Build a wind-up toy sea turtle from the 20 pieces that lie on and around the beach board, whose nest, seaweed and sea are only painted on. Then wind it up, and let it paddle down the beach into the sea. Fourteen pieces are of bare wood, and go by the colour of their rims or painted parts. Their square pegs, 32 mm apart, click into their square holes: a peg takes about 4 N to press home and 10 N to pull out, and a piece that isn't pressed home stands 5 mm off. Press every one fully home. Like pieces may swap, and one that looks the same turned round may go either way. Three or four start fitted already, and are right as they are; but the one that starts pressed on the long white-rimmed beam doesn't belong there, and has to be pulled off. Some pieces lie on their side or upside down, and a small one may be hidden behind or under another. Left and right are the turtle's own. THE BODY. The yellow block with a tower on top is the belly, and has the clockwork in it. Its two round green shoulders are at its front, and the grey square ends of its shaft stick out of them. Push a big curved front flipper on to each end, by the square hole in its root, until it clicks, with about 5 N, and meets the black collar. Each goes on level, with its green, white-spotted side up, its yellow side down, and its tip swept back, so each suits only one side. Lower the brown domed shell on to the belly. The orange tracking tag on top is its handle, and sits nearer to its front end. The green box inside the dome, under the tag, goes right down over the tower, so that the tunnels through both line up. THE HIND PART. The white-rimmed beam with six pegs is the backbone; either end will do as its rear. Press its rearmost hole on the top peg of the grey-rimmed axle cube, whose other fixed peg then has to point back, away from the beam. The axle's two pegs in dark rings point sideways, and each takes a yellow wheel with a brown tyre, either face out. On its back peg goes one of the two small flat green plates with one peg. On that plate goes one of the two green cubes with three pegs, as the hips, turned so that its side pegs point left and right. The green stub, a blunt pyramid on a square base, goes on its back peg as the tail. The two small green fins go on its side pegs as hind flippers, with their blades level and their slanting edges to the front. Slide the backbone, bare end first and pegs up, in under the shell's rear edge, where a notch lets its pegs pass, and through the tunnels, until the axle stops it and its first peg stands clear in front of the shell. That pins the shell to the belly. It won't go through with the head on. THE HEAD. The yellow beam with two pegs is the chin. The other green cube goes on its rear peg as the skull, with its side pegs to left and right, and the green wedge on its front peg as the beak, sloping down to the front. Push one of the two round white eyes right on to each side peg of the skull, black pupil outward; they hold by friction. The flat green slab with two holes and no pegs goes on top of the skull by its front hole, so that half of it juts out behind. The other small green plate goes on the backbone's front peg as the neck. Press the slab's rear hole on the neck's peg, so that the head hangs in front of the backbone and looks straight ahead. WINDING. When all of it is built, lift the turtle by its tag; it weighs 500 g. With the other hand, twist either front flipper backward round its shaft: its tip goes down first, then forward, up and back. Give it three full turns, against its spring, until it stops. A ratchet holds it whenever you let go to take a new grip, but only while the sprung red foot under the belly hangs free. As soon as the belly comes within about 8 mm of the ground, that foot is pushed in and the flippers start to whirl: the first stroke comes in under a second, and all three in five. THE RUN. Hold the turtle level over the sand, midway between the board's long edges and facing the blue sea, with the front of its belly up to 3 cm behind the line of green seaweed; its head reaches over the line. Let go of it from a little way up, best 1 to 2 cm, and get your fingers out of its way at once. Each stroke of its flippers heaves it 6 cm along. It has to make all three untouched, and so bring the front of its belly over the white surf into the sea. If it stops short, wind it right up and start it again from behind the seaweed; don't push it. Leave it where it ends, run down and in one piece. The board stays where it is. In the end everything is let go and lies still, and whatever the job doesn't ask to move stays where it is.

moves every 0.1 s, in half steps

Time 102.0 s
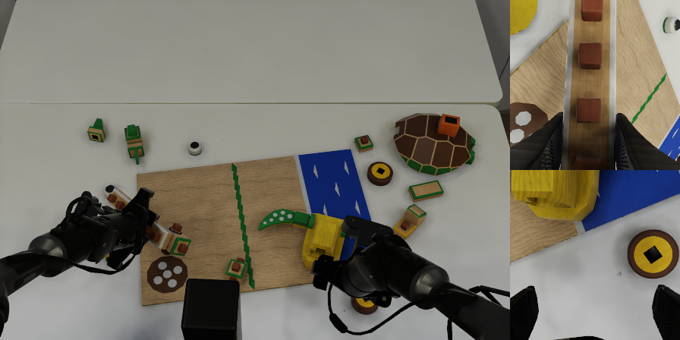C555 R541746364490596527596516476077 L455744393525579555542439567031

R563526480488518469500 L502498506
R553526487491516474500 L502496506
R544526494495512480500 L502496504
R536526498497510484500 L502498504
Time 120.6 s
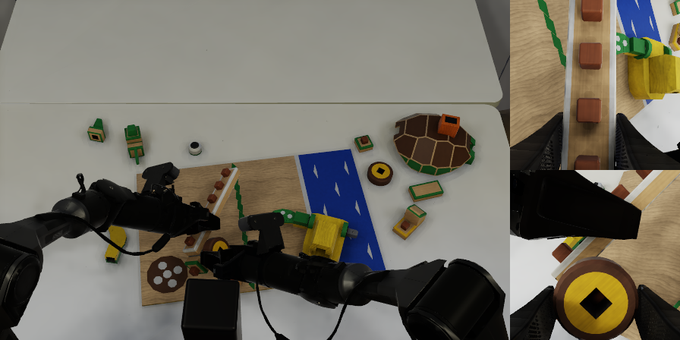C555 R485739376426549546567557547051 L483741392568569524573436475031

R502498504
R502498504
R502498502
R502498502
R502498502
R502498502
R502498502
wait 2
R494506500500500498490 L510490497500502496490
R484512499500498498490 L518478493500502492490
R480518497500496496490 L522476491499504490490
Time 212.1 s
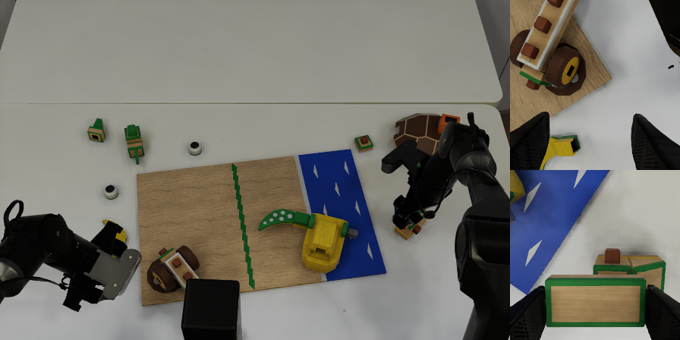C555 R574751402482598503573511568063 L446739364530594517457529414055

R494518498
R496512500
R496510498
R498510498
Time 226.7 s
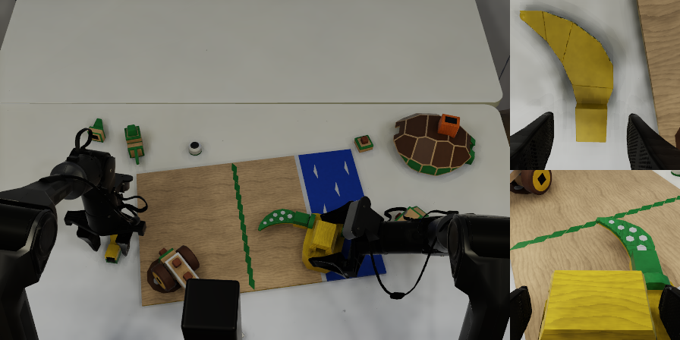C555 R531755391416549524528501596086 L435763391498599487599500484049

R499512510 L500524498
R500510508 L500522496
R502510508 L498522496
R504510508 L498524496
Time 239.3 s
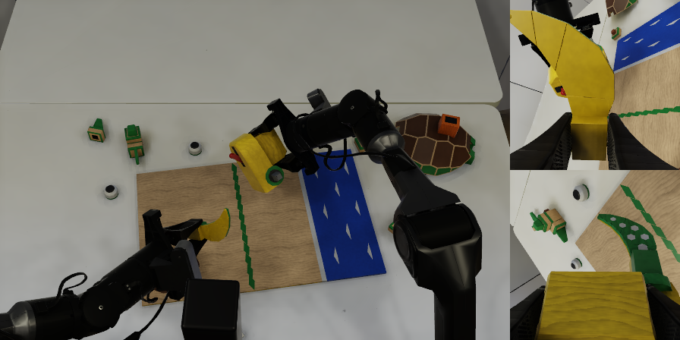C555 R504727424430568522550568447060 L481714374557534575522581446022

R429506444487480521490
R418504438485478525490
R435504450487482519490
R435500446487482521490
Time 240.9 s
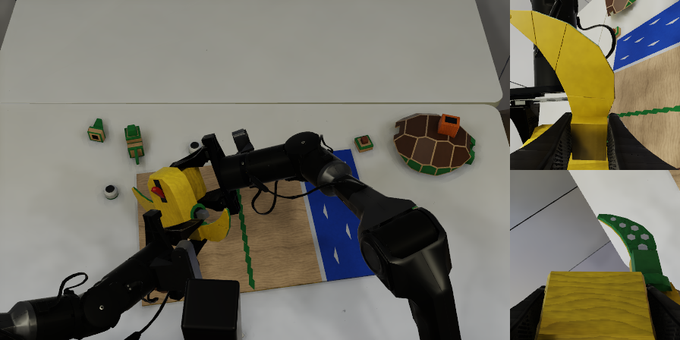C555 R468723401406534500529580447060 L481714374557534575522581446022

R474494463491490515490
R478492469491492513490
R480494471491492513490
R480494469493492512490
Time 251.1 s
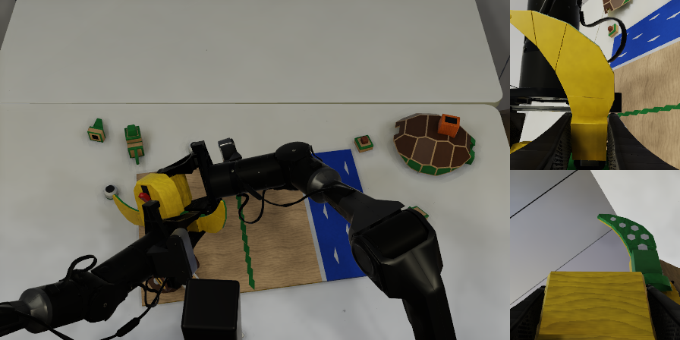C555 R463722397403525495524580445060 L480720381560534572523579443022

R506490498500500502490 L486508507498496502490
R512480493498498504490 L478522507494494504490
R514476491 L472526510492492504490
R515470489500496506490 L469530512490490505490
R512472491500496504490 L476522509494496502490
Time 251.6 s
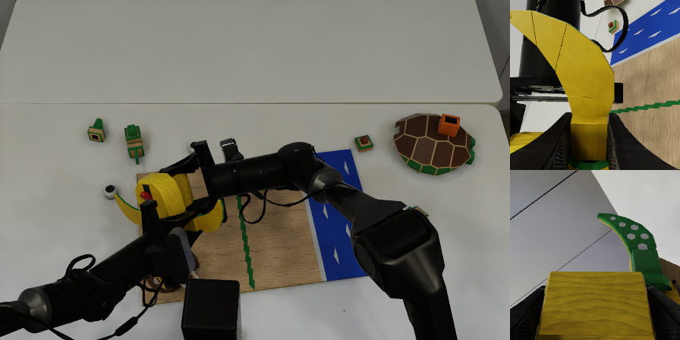C555 R464721397403525495523580444060 L479720381560535572523579443022

R510474491500496504490 L478518509496496498490
R509474489500494504490 L480512509494490500490
R509474489500494504490 L482508509492484504490
R502488494502496502490 L484506507496488504490
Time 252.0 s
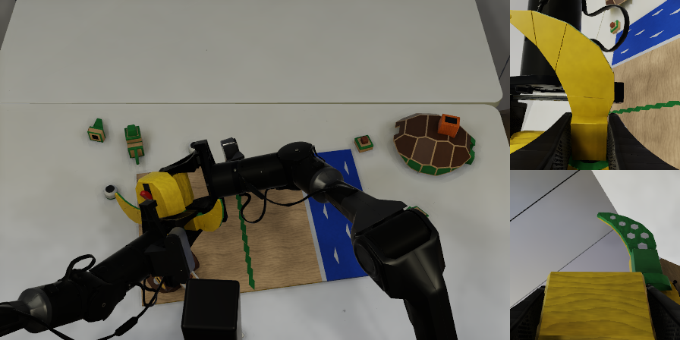C555 R464721397403525496523580444060 L479720382559535573523580444022

R498498498502498500490 L484504505498494500490
R496500500 L484502505
R494502500502498500490 L490496505500498496490
R494506500504500498490 L494490504502498496490
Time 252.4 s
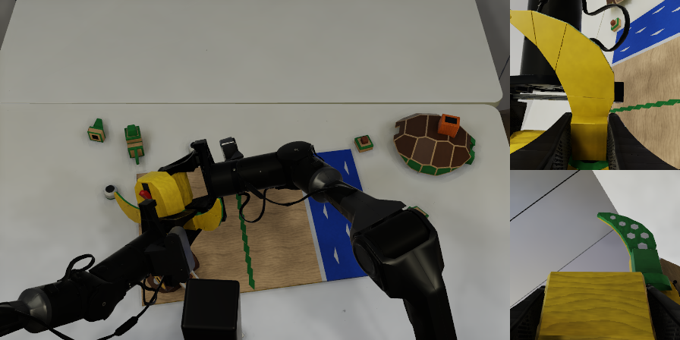C555 R464721398403524496523580444060 L478720382558535573524579444022

R494508500 L498484504
R494510502 L502482504504500496490
R494510502 L502482504504500496490
R494508502 L502482504504500496490
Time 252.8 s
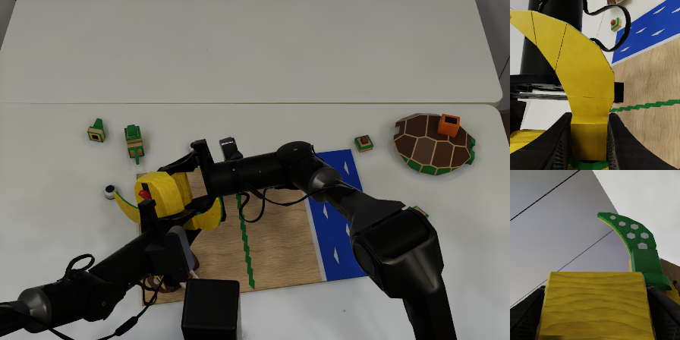C555 R464721398403524496523580444060 L478720382558535573525579443022

R496506500 L500488502
R498504498 L500494500502500500490
R498504496502500498490 L500496500
R498504496 L500496500
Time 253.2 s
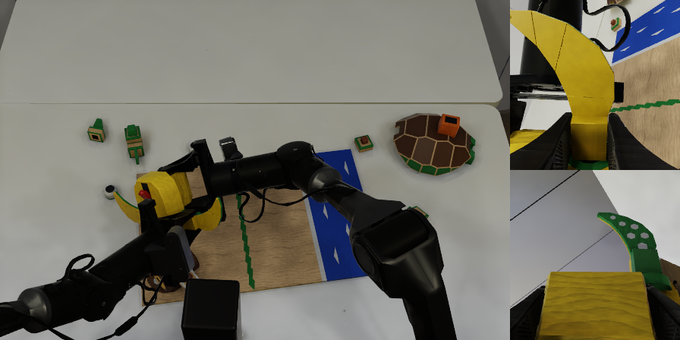C555 R464721398403524496523580444060 L478720382558535573524579443022

R498504496 L500496502
R498506496 L500496502
R498504496 L500496500
R498504498 L500494502
L498494502
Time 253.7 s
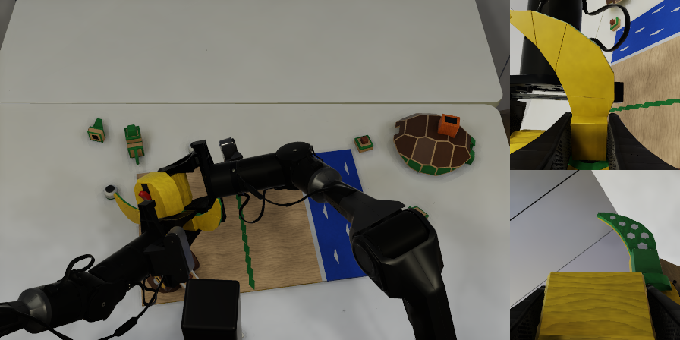C555 R464721397403525495523580444060 L478720382558535573524579443022

L500494502
L500494502
L498492502
L500492502
L500494502
L500492502
L500492502
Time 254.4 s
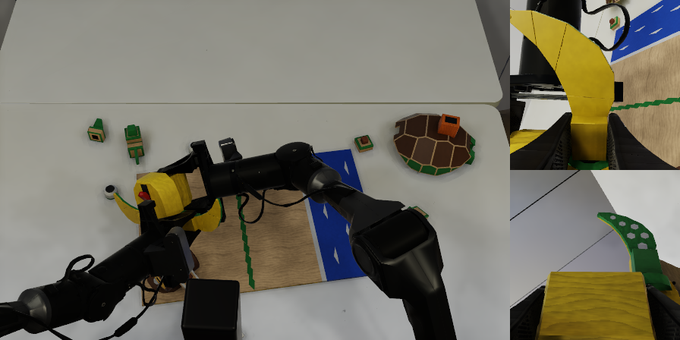C555 R463722397403525496523580445060 L478721382558535573524579443022

L500492502
L500492502
L500492502502500500525
L500490504502500500525
L500490504502500500519
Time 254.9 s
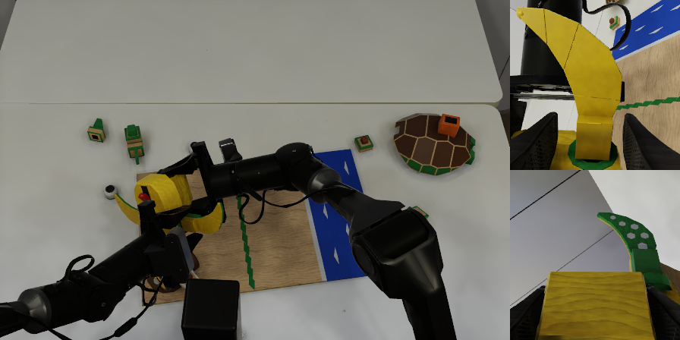C555 R464722397404526496524580445060 L478721382558535573524579443044

R500496500 L502490502
R498496500 L502490502
R498496500 L502490502
R498496498 L502490502
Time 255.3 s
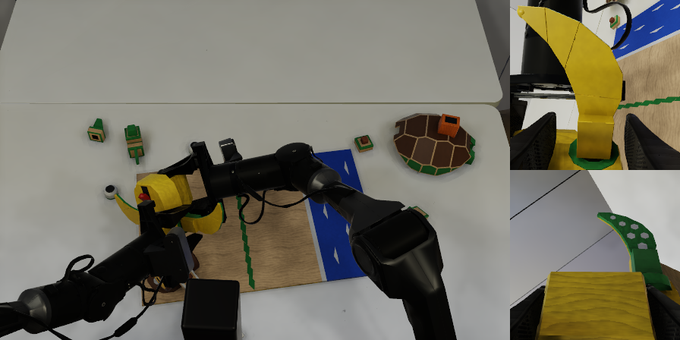C555 R464722397404526496524580445060 L478721382558535574524579443046

R500496500 L498484496
R500496500 L493478490
R514504503506504494490 L489464483
R528514506511508483490 L485456477
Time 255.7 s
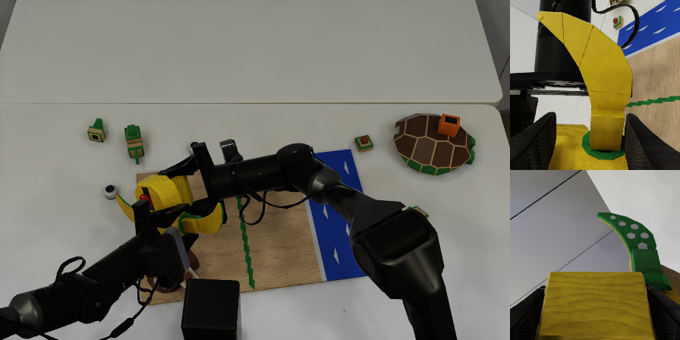C555 R464723397404528497525580446060 L476718380557535574524579443046

R549522509519514473490 L473444481504498496500
R563532513524518467490 L463430492510492491500
R567530514524518469490 L454426505511486489500
R563524513524516471490 L447426515513482489500
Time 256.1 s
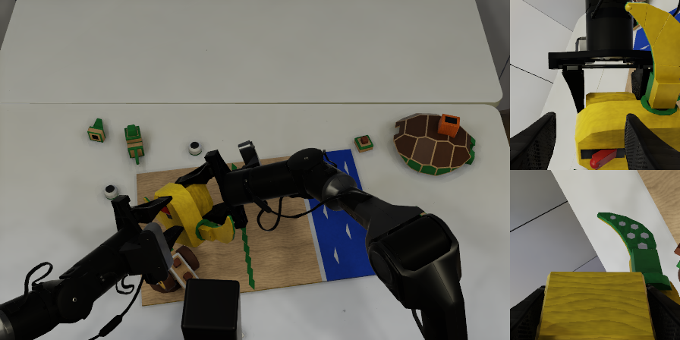C555 R473728397410544508535581453060 L469708379554529579531580449046

R557518511521512475490 L449430517513482489500
R557516511521512475490 L447432515515482489500
R559516511521512477490 L445430513517482489500
R561516511521512475490 L443428511517480489500
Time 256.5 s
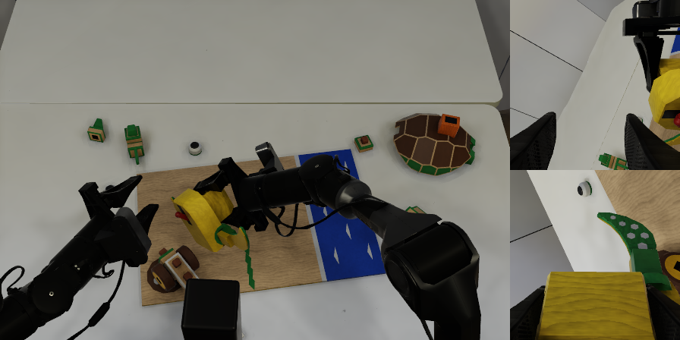C555 R482730397418554518545580460060 L460698382545519587541582460046

R565516510523510475490 L441428513519480489500
R567514510525510475490 L437430516522476491500
R567512510523510475490 L437434518521476489500
R573512510527512472490 L435434524524474491500
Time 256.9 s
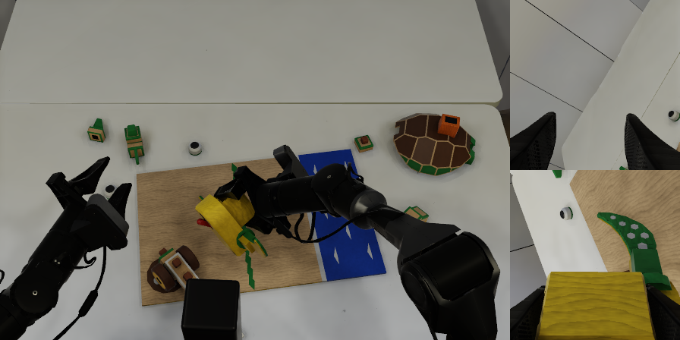C555 R492733396427562528554578468060 L449689385534509594551582474046

R581512508528512470490 L434434530526472491500
R567508508523510477490 L449446525522480495500
R561508511527508474490 L451438519526482493500
R557510509530506470490 L451430517530484492500
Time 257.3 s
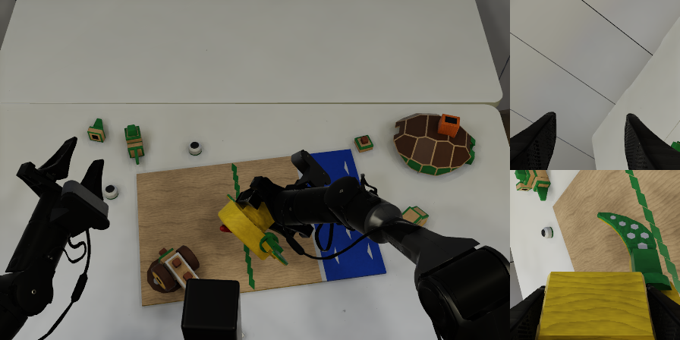C555 R502735396437568539564573475060 L439681389521495598557582492046

R541526514534508466490 L461438514528488492500
R521540519536508466490 L474448509522494495500
R505542520536506466490 L490468505512498499500
R503540520536506464490 L498480502506500500500
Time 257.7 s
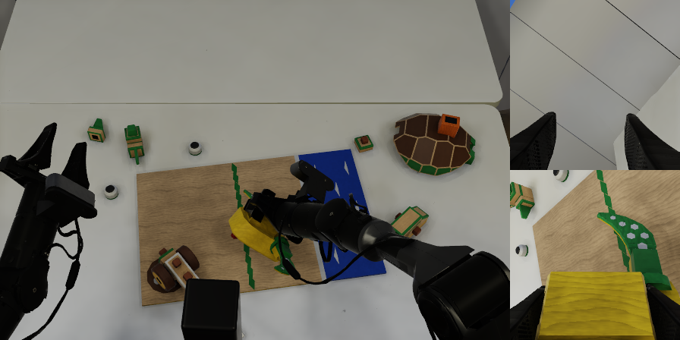C555 R505740397451569553576564487060 L435675390516485598559581502046

R507538518534508462490 L500486502
R513536513534506458490 L500488502
R519532509534506456490 L500492502
R524528507532506456490 L500496500
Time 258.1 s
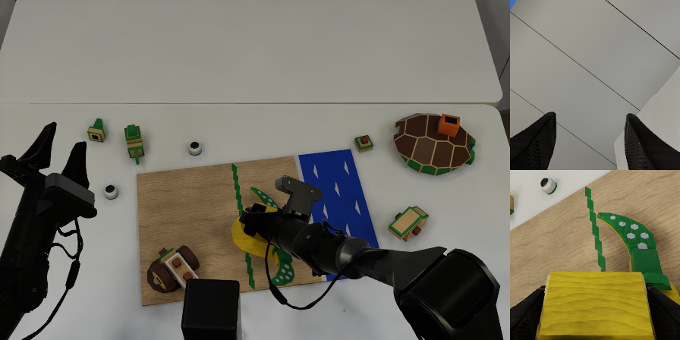C555 R506746397466567566588548496060 L435674390516485597559581503046

R528524502529506454490
R528518500529506454490
R532514496529506454490
R534510494529506452490
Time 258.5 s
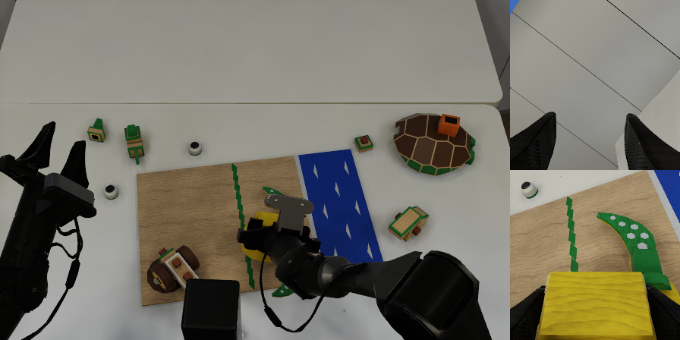C555 R509749396482563576597526501060 L435674390516484597559580504046

R536506492527504452490
R538504492527504452490
R530510494522504463490
R522518499520504471490
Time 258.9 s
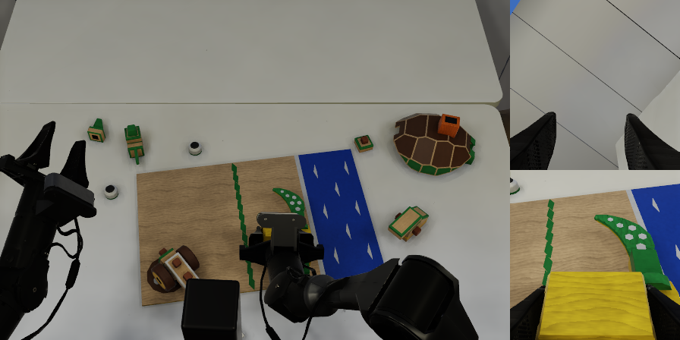C555 R512750393495556583600504503060 L435674390516484597559580504046

R514522501513502483490
R510520505509502489490
R506516508508500496490
R504510508508500496490
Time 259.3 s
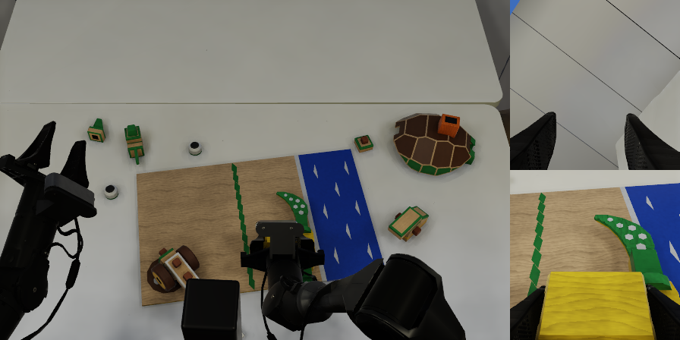C555 R513754393498554584600500502060 L435674390516484597559581504046

R504510506506500496490
R504510506506500496490
R506510506506500496490
R504508506506500496490
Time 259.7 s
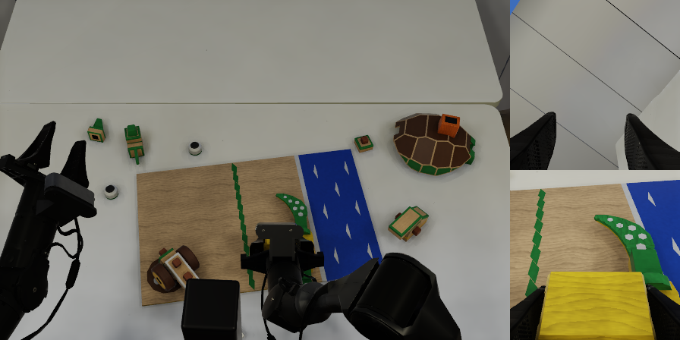C555 R513755393498554584600500502060 L435674390516484597559581504046

R504504506506500496490
R506502506506500494490
R506502504506500494490
R506502504506500496490
R504500506
R502498508504500498490
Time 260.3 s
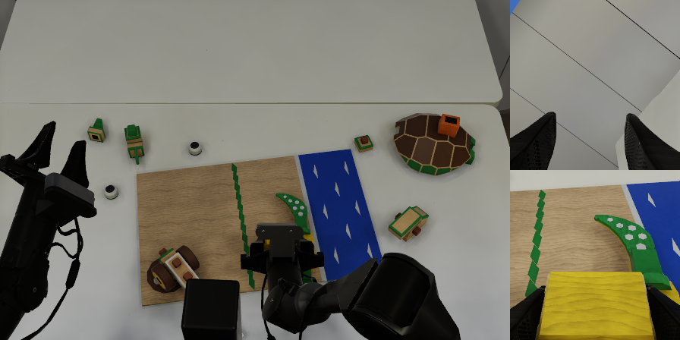C555 R513755393498553585600500502060 L435674390516484597559581504046

R502498506
R502498506
R502498506
R502498506
R502498506
R502498506
R502498506
R502498506
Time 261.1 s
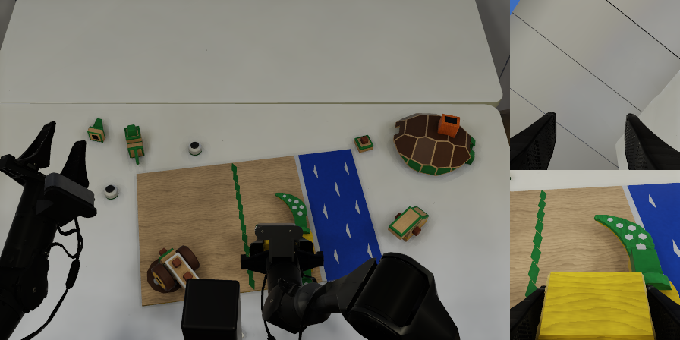C555 R513755393498553585600500503060 L435674390516484597559581504046

R502498504
R502498504
R502498504
R502498504
R502498504
R502498504
hold
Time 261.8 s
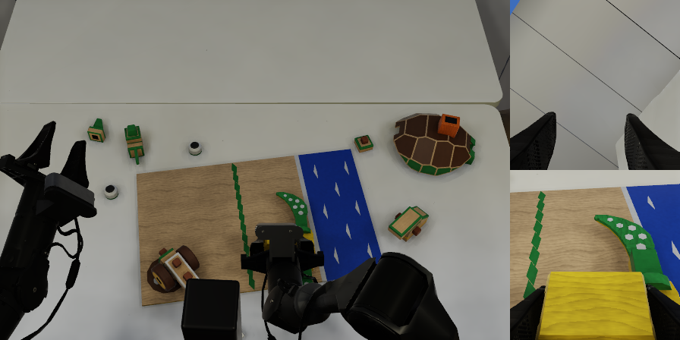C555 R513755393498552585600499503060 L435674390516484597559581504046

hold
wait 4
R500500500500500500524
R500500498500500500524
R500500498500500500520
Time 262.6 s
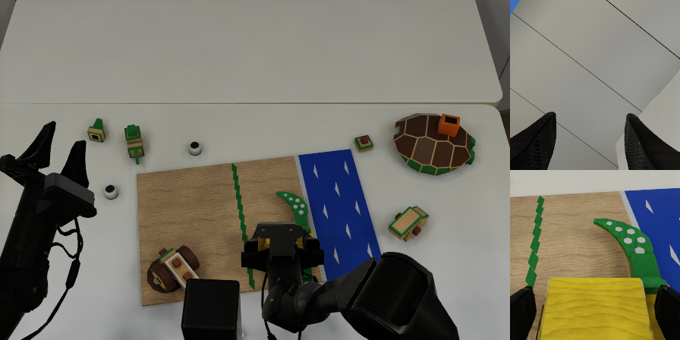C555 R514755394499551586600499502081 L435674390516484597559581504046

R500504496
R498506496
R498506496
R498506496
R498498492 L503506524488500497511
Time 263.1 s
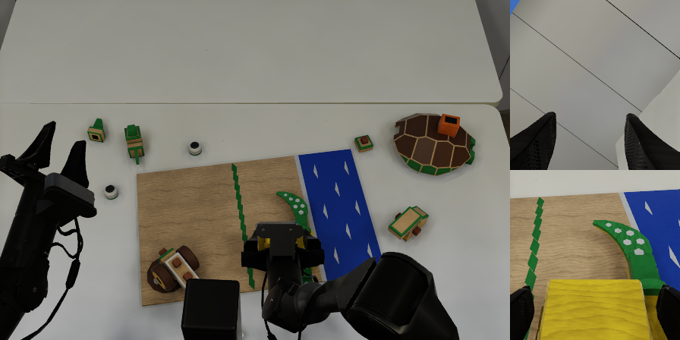C555 R514754394499551586600499502082 L435674391516484597559581503048

R497490488494498500500 L507512548480500493511
R497474486 L508518570469500492506
R497462484494498502500 L504524578465500488500
R495468484 L504522566471500488500
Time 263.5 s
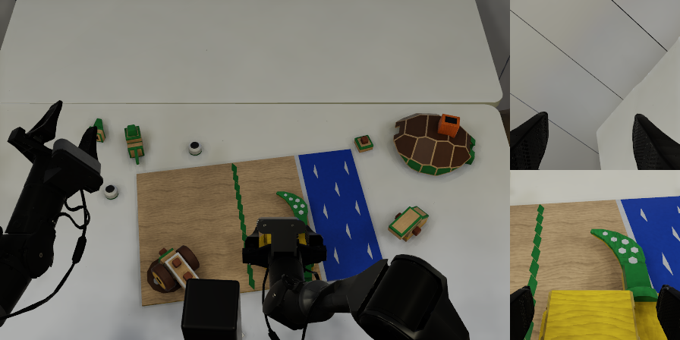C555 R514749394499551586600499502082 L436677402515499599563577491057

R502460496496494508500 L502528566471500486500
R508450504497488512500 L502536572467498488500
R510452507497488512500 L499526560471498488500
R523450513495484516500 L497532560471496488500
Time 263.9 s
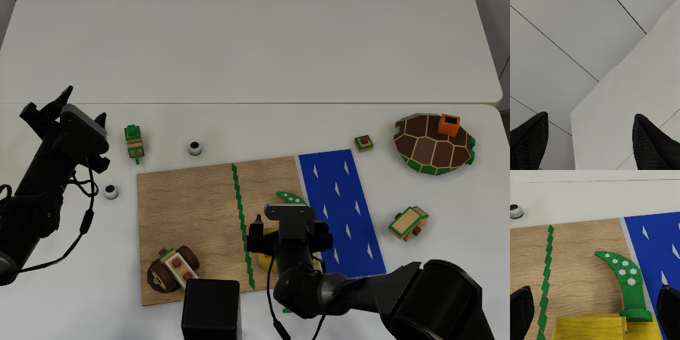C555 R515740395492550586600506505082 L437683414515515598567571479057

R529448516495480520500 L493538562469496484500
R529452512495480520500 L493536558473496485500
R532458504493478516500 L493542558471494484500
R538462498491474513500 L491546561471494484500
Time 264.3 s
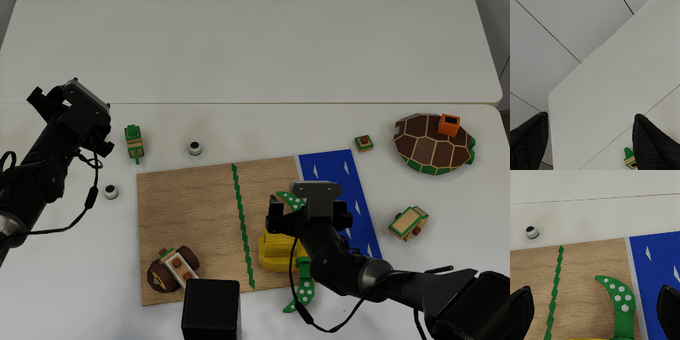C555 R521730399478549584597517515082 L435691424513530595573562471057

R536470492489476511500 L491540553473494483500
R549482481484480503500 L489546551471492484500
R563494472482484495500 L485550551471492486500
R562502468481486491500 L484546545473492487500
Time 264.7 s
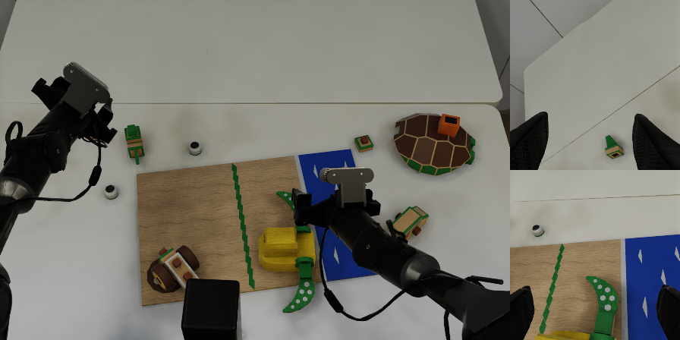C555 R531725399470553579595521522082 L433699434512543589579550465057

R566510464479490489500 L484550541473492487500
R570514462479494485500 L484550541475492487500
R576518458477498483500 L482552541473492487500
R580522455477504481500 L480556539473490485500
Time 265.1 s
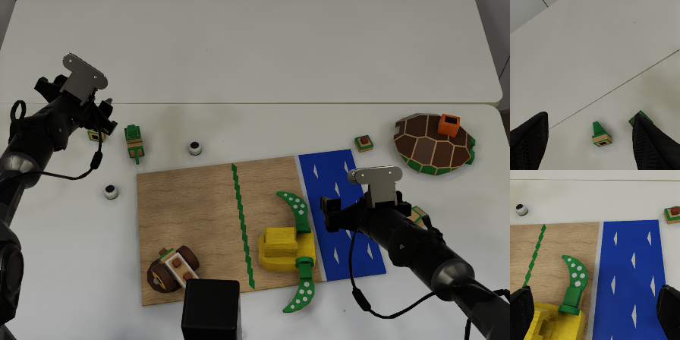C555 R543725394472561574596516523082 L430709441510555583584540463057

R584524455477510479500 L478558535473490485500
R584524455477512479500 L478558533473490485500
R584524455477514481500 L476562531473488485500
R586522453479514481500 L476566529471486484500
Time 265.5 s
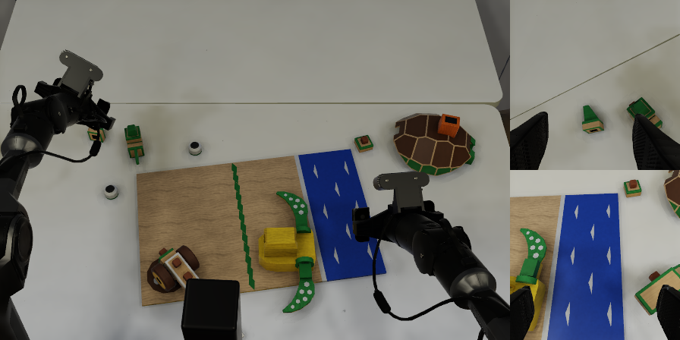C555 R557727389484571569599507515082 L426721448509567574589528464057

R574520456481514483500 L477560525473488483500
R554518463485510487500 L475562521473488485500
R540516470487510491500 L473564518473488485500
R529514474490508495500 L477558515475488485500
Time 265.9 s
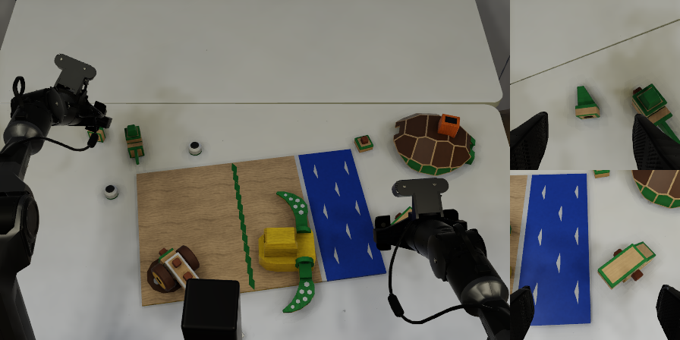C555 R566728385494575566600500510082 L421733452509577564593516468057

R517512479492504496500 L477562513475488485500
R509512483492502500500 L477562511475486485500
R505512486494502500500 L478560509477488487500
R501510486494502500500 L488536503485492491500
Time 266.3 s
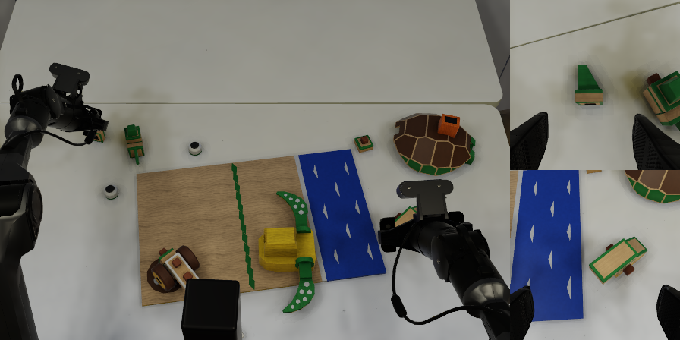C555 R568728385495576565600499508082 L417745454510584554596506473057

R499510488494502502500 L492528502490494493500
R499510488494500502500 L494522506492496494500
R497510488 L496522508492496494500
R497510488 L496520504492496494500
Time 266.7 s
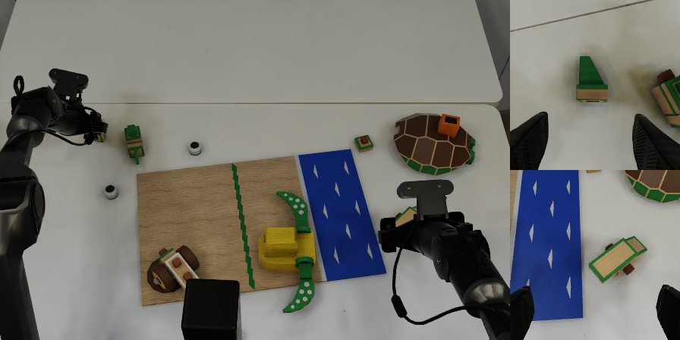C555 R568728384495576565600499508082 L415750455510586550597502476057

R499510488 L496516502494498496500
R499510488 L498506500
R497508490 L500502504
R496506492 L503498510502500498500
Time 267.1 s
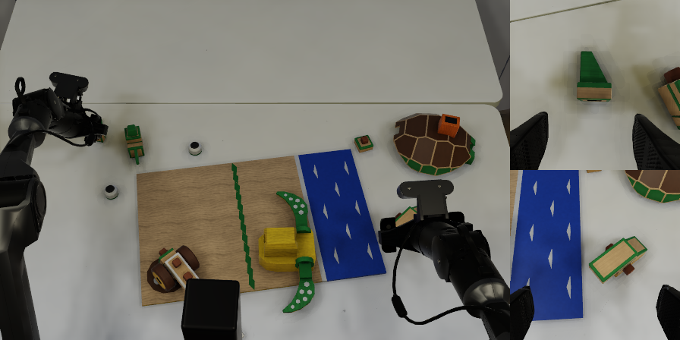C555 R568728384495576565600499509082 L415753456510587548597501477057

R496506494496500502500 L505498512
R494504494 L505496510
R496504494 L502492508
R496504494 L502488504
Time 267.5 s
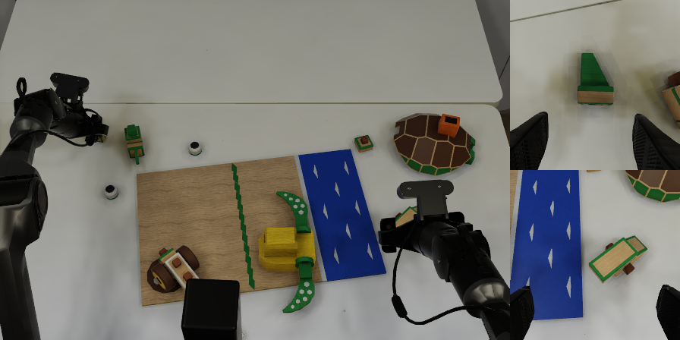C555 R568728384495576565600499509082 L415755457510587548597501478057

R494504494 L502488504
R496504494 L502488504
R496504494 L504486500
R496504494 L506486496
R496504494 L506486498
R496504494 L504486498
R496504494 L504484500
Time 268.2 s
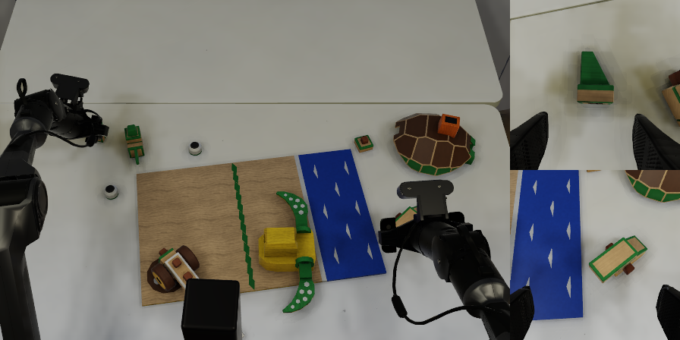C555 R568728384495576565600499509082 L415755456510587548597501478057

R496504494 L504484500
R496504496 L504484500
R496504496 L504484500
R498502498 L504484500
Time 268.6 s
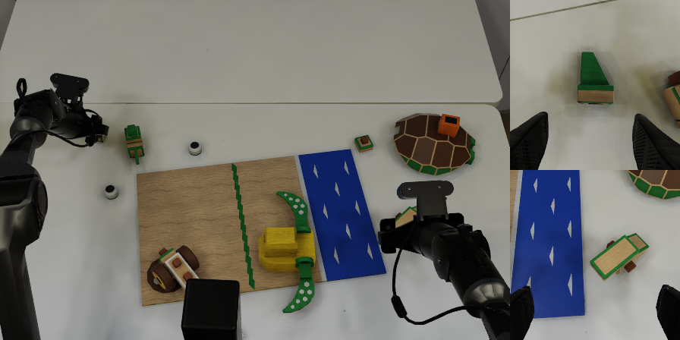C555 R568729384495577564600500508082 L415755456510587548597501478057

L504486498
L504490498
L504496498
L502498500
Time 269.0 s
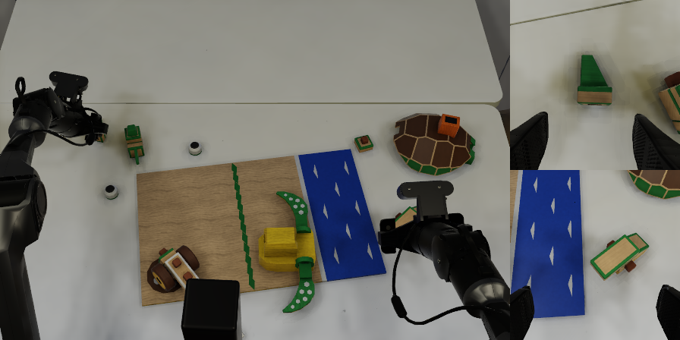C555 R567729384495577564600500508082 L415753456510587549598501478057

hold
L507520514
L511538525502502498500
L511538525
L513540523
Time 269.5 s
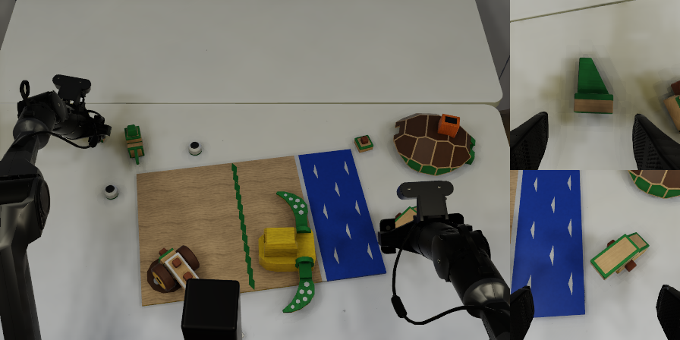C555 R567729384495577564600500508082 L416758459511586549598499479057

L511536523
L509530524502500500500
L507528520
L507524518
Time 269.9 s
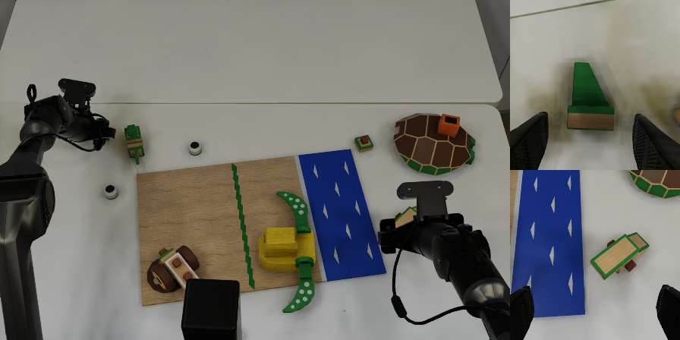C555 R567729384495577564600500508082 L416763461511586549598499479057

L507520516
L507516514
L505514514
L505516514500502502500
